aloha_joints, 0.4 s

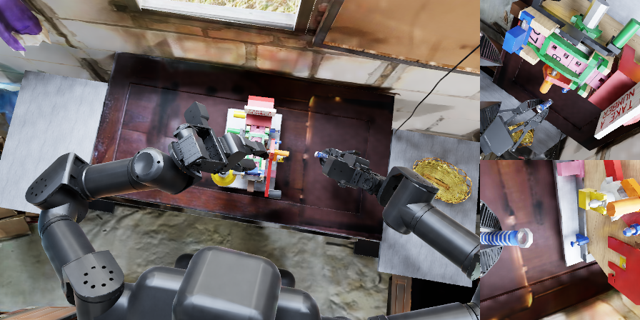R joints -104 -69 135 -117 -41 16 11, 438 -212 128, 39 47 -79, 92 -22 33, 13. L joints -48 44 -52 -135 165 -23 74, 367 -17 294, 14 -62 -77, 57 -59 57, 37. Camera 148 -8 1376, 19 3 -98, 16 -99 0
[-0.832, 0.760, -0.907, -2.360, 2.881, -0.397, 1.283, 0.39, -1.817, -1.205, 2.360, -2.041, -0.724, 0.280, 0.191, 0.14]

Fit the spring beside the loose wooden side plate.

[-0.832, 0.760, -0.907, -2.360, 2.881, -0.396, 1.284, 0.40, -1.525, -1.068, 2.244, -1.637, -0.414, -0.395, 0.065, 0.00]
